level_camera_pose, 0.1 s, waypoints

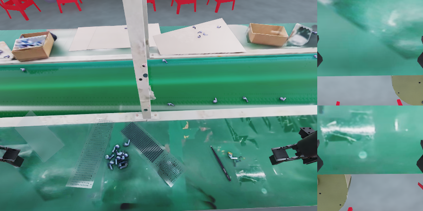R 374 469 133, 0 100 2, 100 0 2, 78. L -465 480 131, -2 100 -6, 100 2 0, 78. Base. Camera 613, -1 81 58, 100 1 0
R594617283500600502600500502078 L384620283498600494600502500078 B500500500

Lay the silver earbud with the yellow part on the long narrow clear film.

B515505498
